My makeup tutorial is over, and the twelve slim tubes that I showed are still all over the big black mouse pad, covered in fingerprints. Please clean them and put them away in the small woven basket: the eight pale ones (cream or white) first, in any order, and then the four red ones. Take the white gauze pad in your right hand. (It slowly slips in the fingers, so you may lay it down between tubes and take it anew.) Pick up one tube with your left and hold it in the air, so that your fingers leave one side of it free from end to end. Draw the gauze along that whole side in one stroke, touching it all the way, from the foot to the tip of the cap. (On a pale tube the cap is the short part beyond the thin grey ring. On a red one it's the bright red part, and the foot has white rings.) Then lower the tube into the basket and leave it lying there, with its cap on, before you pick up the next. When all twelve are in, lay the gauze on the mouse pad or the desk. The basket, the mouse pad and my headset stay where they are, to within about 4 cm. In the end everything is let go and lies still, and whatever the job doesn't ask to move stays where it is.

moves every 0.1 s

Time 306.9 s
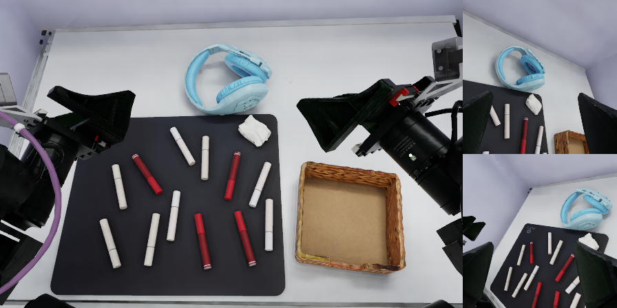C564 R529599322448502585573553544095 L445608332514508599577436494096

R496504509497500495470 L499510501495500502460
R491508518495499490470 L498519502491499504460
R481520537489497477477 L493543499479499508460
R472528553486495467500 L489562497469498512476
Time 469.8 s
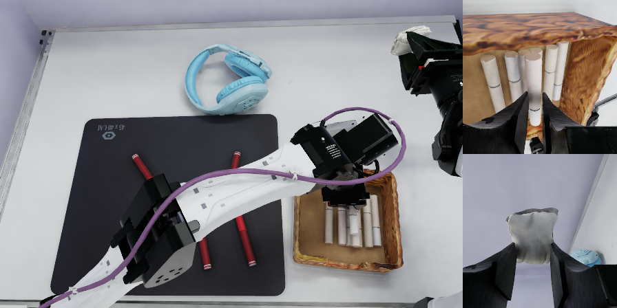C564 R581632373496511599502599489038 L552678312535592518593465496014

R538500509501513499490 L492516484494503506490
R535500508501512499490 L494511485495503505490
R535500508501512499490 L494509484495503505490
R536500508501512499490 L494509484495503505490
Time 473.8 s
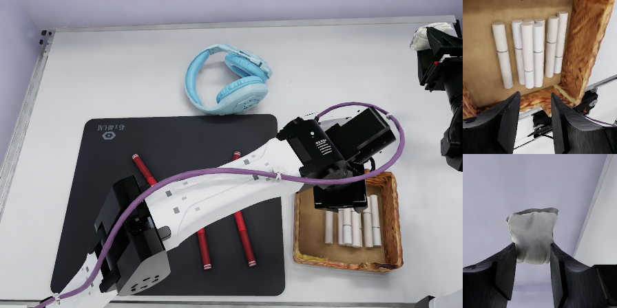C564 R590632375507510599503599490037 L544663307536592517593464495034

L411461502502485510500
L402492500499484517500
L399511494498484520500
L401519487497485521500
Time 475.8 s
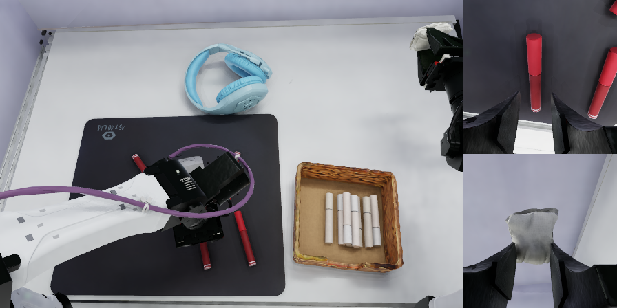C564 R590632375507510599503599489037 L474681296489598517596506526034

L499500500
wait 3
L500506499
L500512499
L500514499
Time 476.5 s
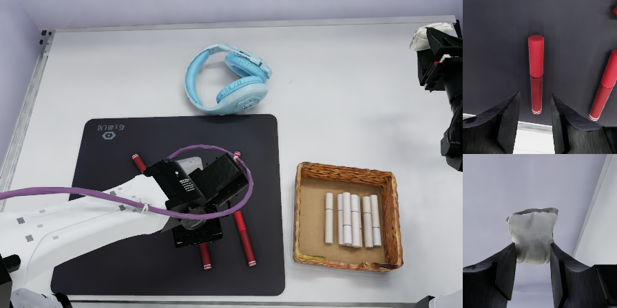C564 R590632375507510599503599489037 L473682296489598517596506527034

L501514500
L503510501
L502508501
L501508500
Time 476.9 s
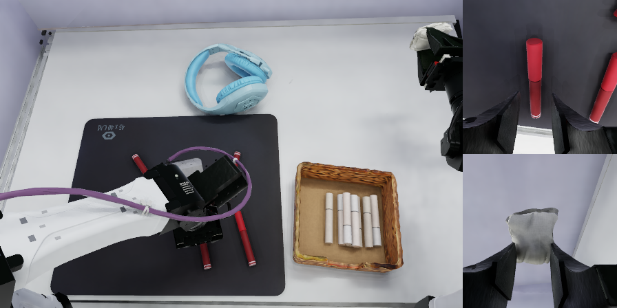C564 R590632375507510599503599489037 L474683296490598518596505527034

L500508499
L500508499
L499507499
L499507498
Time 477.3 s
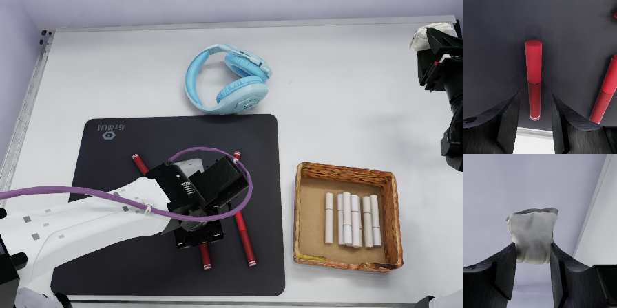C564 R590632375507510599503599489037 L474684296490598518596506527034

L499505499
L500502499
hold
hold
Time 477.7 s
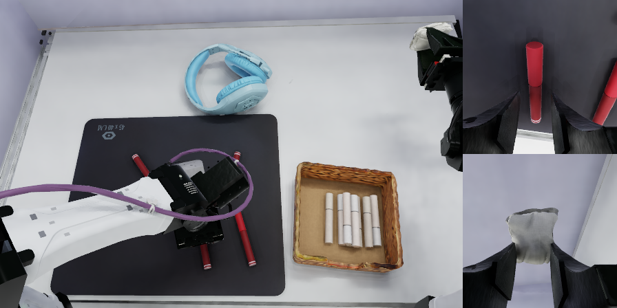C564 R590632375507510599503599489037 L474685296489598517596506527034

hold
L500500499500500500466
L500500499500500500466
L500500499500500500478
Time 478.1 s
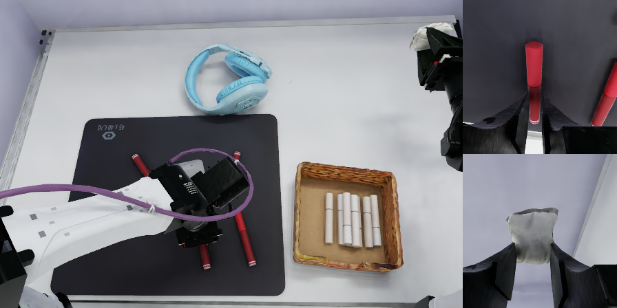C564 R590632375507510599503599489037 L474685296489598517596506527013

L500500499500500500488
L500500499500501500488
L500500499500500500488
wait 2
L501489500500503500490
L502477501501505499490
R489500500500498500490 L505467506505521493490
R478500501500496500490 L510457512510537487490
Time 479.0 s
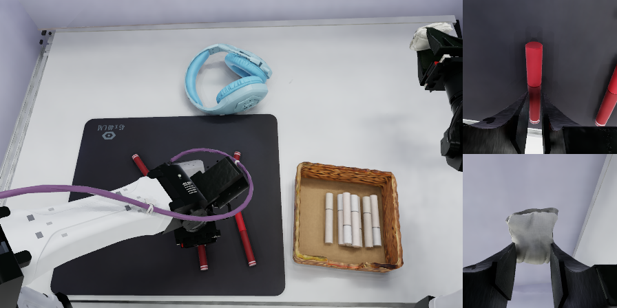C564 R590632375507510599503599489037 L474683296490598518598506520013

R453500501500490500490 L515454521518554481490
R429500501500485501490 L517460527525563480490
R413500497500481501490 L515470530533568484490
R408500493500480500490 L518473534540570487490
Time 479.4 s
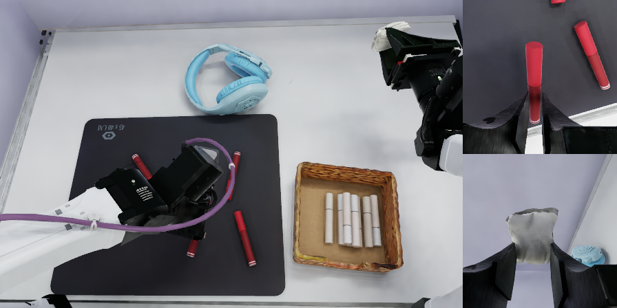C564 R568632376490510599504599490037 L477674302518593533595492469013

R410500487500480501490 L521467538549568489490
R412499482500480501490 L524458543556566490490
R413499477500480501490 L524448543563562493490
R414499472500480501490 L524440543568558495490
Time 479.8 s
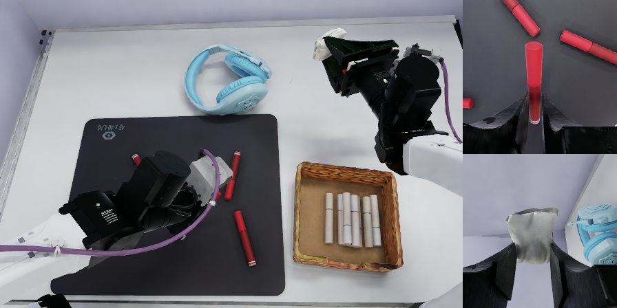C564 R539632372468510594506599491037 L481668309548574548561511422013

R417499468500481501490 L521433539574553498490
R421499464500481501490 L518426534577549500490
R427499462500482501490 L515419526581543503490
R433499461500483501490 L512412519584538504490
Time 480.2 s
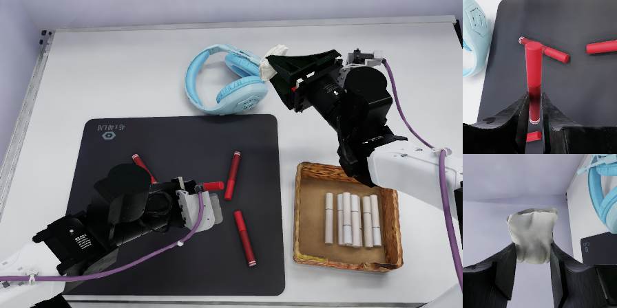C564 R513632361448510585508599493037 L484655314570544557524561424013

R440499461500484501490 L509413510580531504490
R444499460500485501490 L506415503576525504490
R451499461500486501490 L504422498567519503490
R455498462500487501490 L503428493559515503490
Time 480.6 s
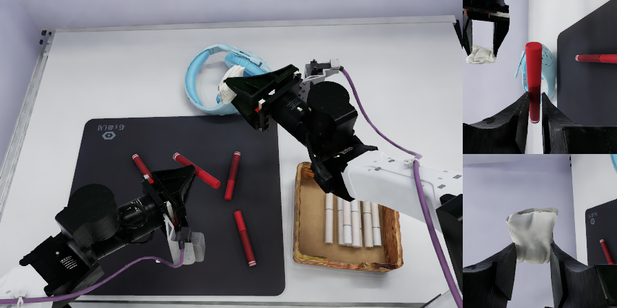C564 R494632350435510575509599494037 L484641312581514556506594468013

R461498464500488501490 L503442493544510500490
R465498466500489501490 L504453494531507498490
R469498468500491501490 L504464496520505497490
R473498470500492501490 L503471497514504497490
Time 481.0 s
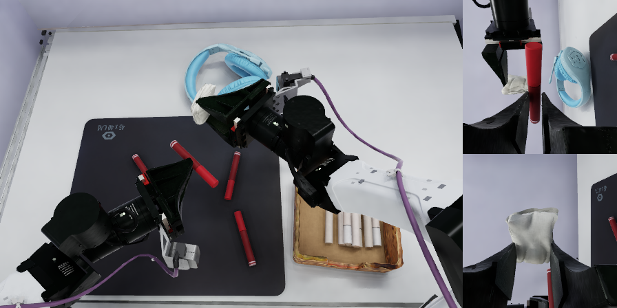C564 R483632340426510567510599495037 L485634311584504554502599490013

R477498474500493500490 L503475498511504497490
R481498477500493501490 L502476498510503496490
R487498483500495501490 L502477498509503496490
R490498486500496501490 L501481499507502496490
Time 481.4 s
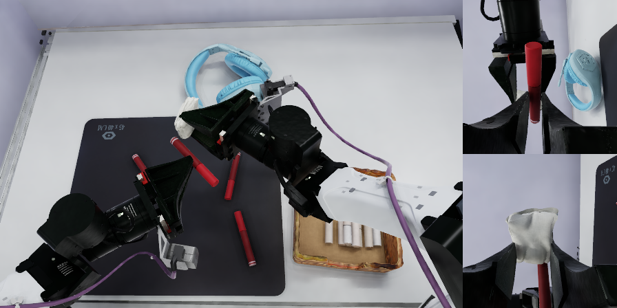C564 R477632334422510562510599496037 L485631310586499552504600497013

R492498488 L501487499504501498490
R492498489500497501490 L500494501
R494498491 L500498501
R496498493
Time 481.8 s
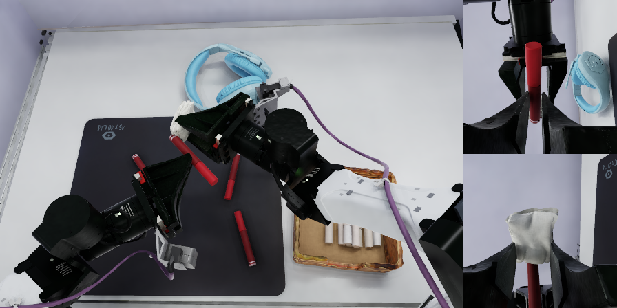C564 R476632332421510561510599496037 L485628309586496551505600500013

R497498494
R497498494
R497498495
R497498495
R498499495
R498499495
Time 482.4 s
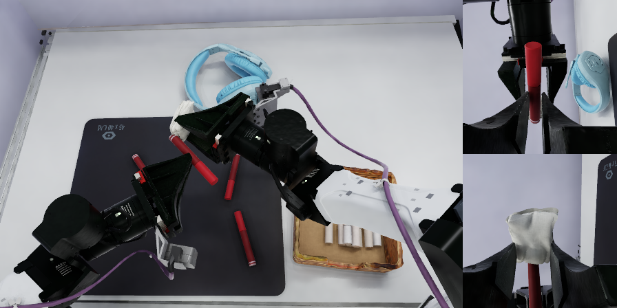C564 R475632332422510561509599496037 L485628309586496551505600499013

R498499495
R498499495
R498500495
R498500495
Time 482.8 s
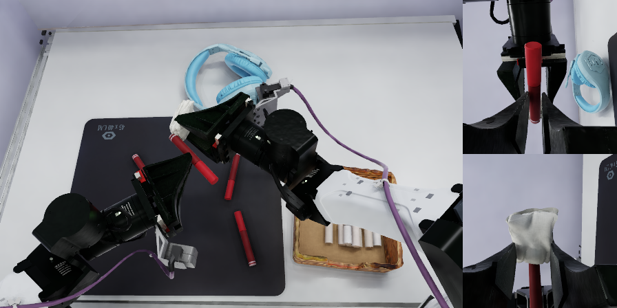C564 R475631332422509562509600496037 L485628310586496551505600499013

R498501495
R498501495
R498501495
R499501496
R499502496
R499502496
R499502496
R505502491
R511502485
R518501477 L501498499
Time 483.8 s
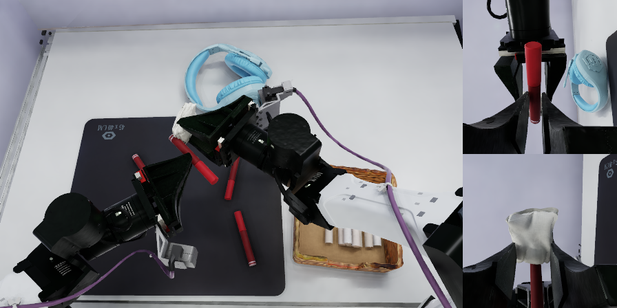C564 R477632330422509562509600496037 L485629310586497551504600498013

R522500473 L501498500
R524499472 L500498500
R524499472 L500498500
R524500472 L499498501
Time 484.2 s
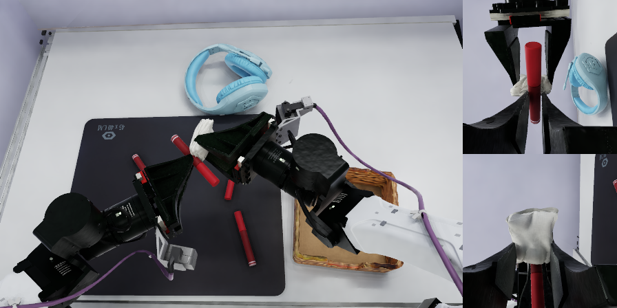C564 R485631321422509561509600496037 L486629309587497549504600498013

R524500472 L499498502
R524501472 L498498502
R524502473 L496498504501496499490
R524503473 L492498509501493499490
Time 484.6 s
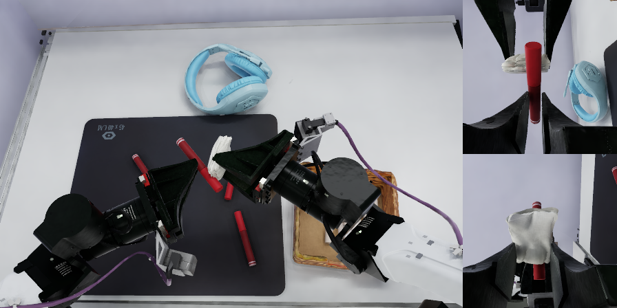C564 R493630312421507561507600498038 L487629306589497545505600498013

R524505473498499498490 L491499510501493499490
R523507481498500497490 L491499510501493499490
R522509489497502497490 L492501510500493500490
R528509522497511496490 L502501512490495498490
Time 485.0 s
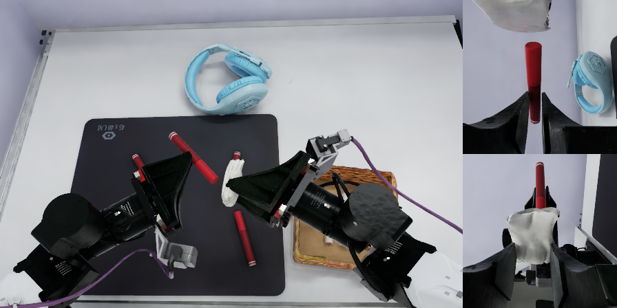C564 R497627301417505555506600500038 L485627310585495552506600500013

R537510555496522496490 L515500510480500495490
R548508584496530496490 L530498513466502491490
R556503599496534497490 L540501514454502488490
R561496602498535498490 L551509511441501486490
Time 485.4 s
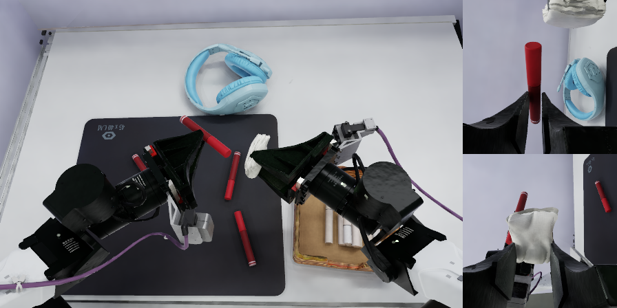C564 R508631318429510570508599494038 L492620319583500556516596477013

R565488601500534499490 L555517508432498486490
R571489595501533499490 L558524500426494486490
R577490592501533499490 L557529493423490487490
R584493586502532499490 L556534484422486488490
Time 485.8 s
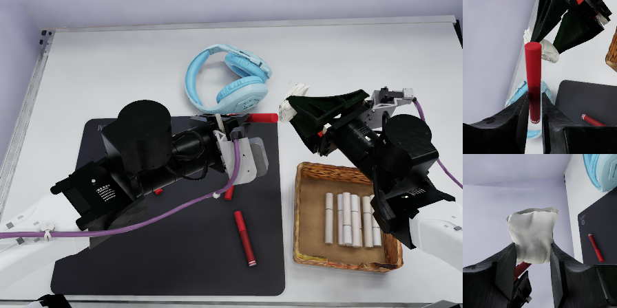C564 R525630342449512585507599490037 L510618327581520556533563430013

R589493582502532499490 L555537478421482490490
R594494577503532499490 L554539470423477492490
R598494572504531499490 L553540465424474495490
R601495564504530499490 L550545459426469498490
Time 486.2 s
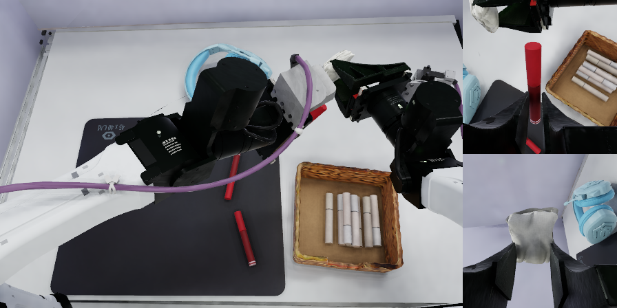C564 R547632360470513594505599488037 L529624328573546551555506416013

R603496558504530499490 L547548455428465500490
R592495546504526499490 L542559452432460505490
R581494537504523499490 L538567449435457509490
R570494528504520499490 L528579451444459514490
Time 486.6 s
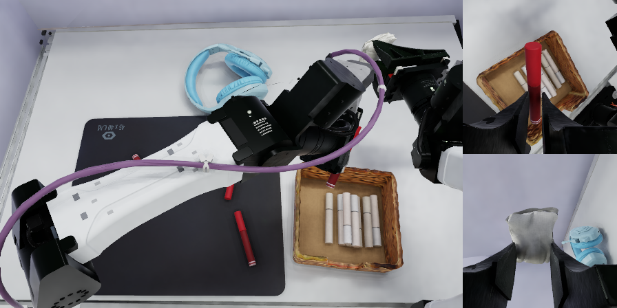C564 R566633371485513598503599487038 L545640321557572540579465450013

R565494524504519498490 L519588453451461518490
R554494519503516498490 L503588460462469520490
R545493515503514499490 L495581466471477520490
R538492512503513499490 L488565473479486517490
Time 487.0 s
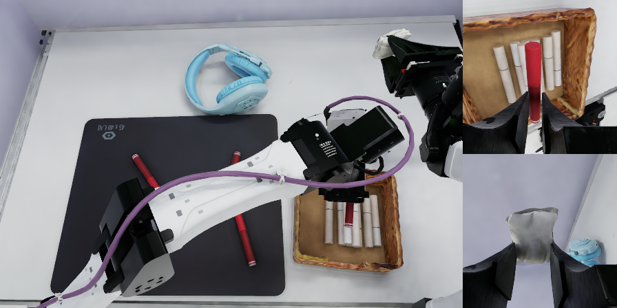C564 R572634373490513599503599487037 L548668313533590527594469487013

R535492512503512499490 L488549478485492514490
R535493511503512499490 L490533481489497510490
R535493511503512499490 L492523482491499508490
R531494510502511499490 L493514482492501506490
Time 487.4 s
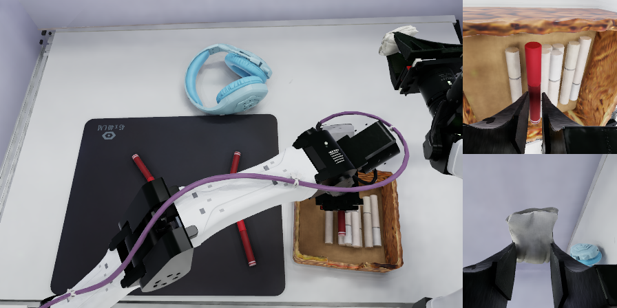C564 R577633374493511599503599489037 L546678312525594523597475495013

R523496507501509499490 L493509482493501505490
R512498504501506499490 L493507482493502504490
R505501501500503499490 L492506482493502504490
R502503500 L492506481493502505490
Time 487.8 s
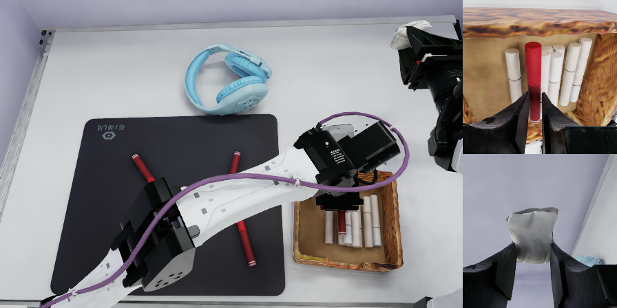C564 R581631376500510600503599490038 L546678312525594523597476495013

R500503499 L492506481493502505490
R499502499 L493506483494502504490
R499502499 L495505487495502503490
R499502499 L498503490496502501490
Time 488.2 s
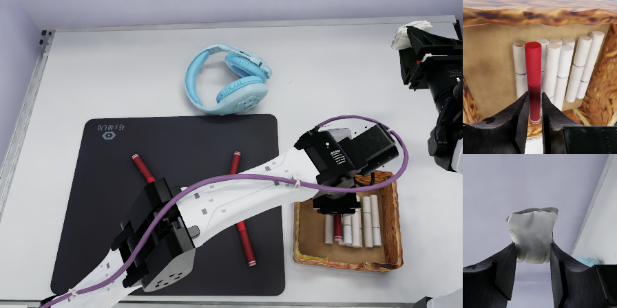C564 R581631376500510600503599490037 L544679309521596519598479496013

R499502499 L499503493
R499502499 L500502497
R499502499 L500502500
R498502499 L500502501
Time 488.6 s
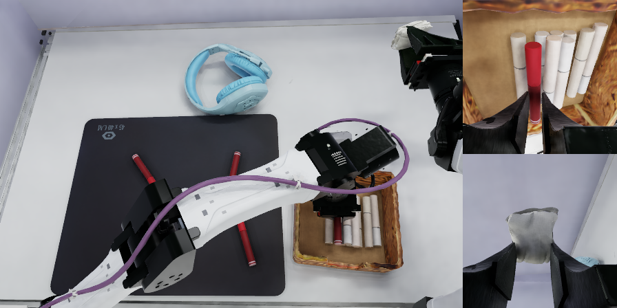C564 R581631376500510600503599490037 L544679307521596517598479495013

R499502499 L500502501
R499502499 L500502501
R499502499 L500502501
R499502499 L500502501
R499502499
R499502499
R499502499
hold
hold
R500502500
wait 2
L500500500501500500522
L500500500501500500522
L500499500500500500520
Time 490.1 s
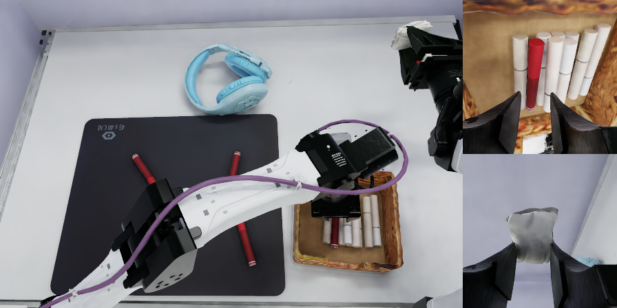C564 R581631376500510600503599490037 L544680307521596517598479495033

L500498501
L500497501
L501497501
L501497500
L502487501502500498500
L502477502502499496500
L498454508505498492500
L494432514507497488500
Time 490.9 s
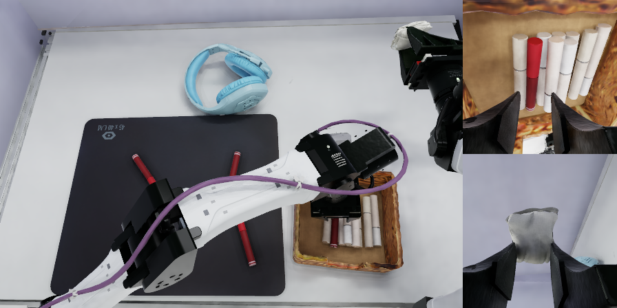C564 R581632376500510599503599490037 L544679307522596517598479495034

L475424529508493489500
L456424544509489491500
L434445558507484497500
L421470563505482502500
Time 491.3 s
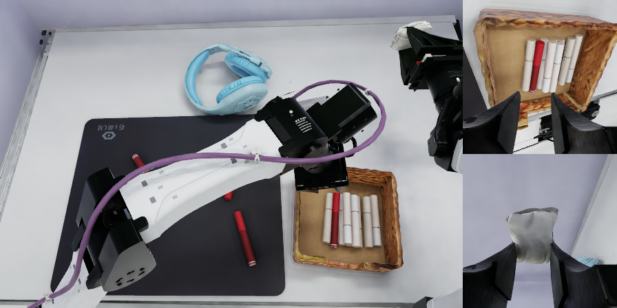C564 R581632376500510599503599490037 L533661319527593525596471505034

L414491556502482507500
L414500546501484509500
L414500538501485509500
L412497533501485508500
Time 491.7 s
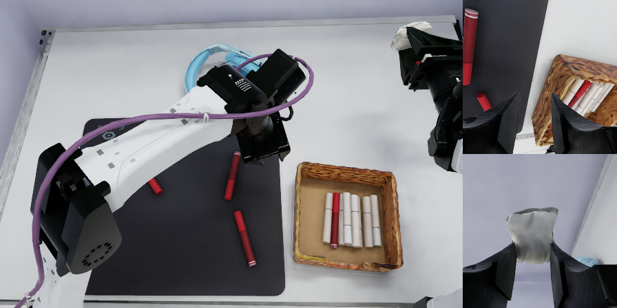C564 R581632376500510599503599490037 L506665333512596525595482524034

L409497527501485508500
L408498523500484508500
L407503515499485508500
L408506509499485509500
